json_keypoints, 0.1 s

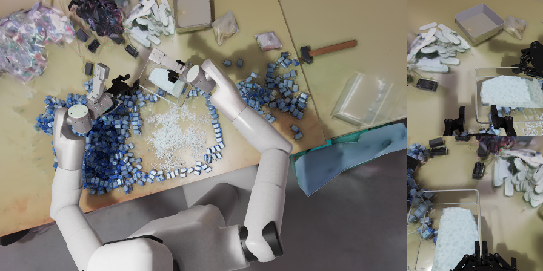R 607 -52 119, 52 53 -67, 70 -71 -1, 2. L 601 94 177, 52 -52 -67, -71 -71 0, 41. Camera 221 -302 1116, 10 19 -98, -28 -94 -21
{"right": {"points": [543.9, -115.7, 198.9, 598.7, -44.3, 118.8, 614.5, -60.3, 118.5]}, "left": {"points": [538.5, 157.2, 257.8, 579.9, 72.7, 177.3, 622.7, 115.7, 177.2]}}

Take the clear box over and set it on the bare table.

{"right": {"points": [544.4, -114.3, 199.6, 600.4, -44.3, 119.2, 614.4, -58.5, 119.1]}, "left": {"points": [542.4, 155.2, 255.3, 584.1, 71.1, 174.8, 626.4, 113.5, 174.7]}}
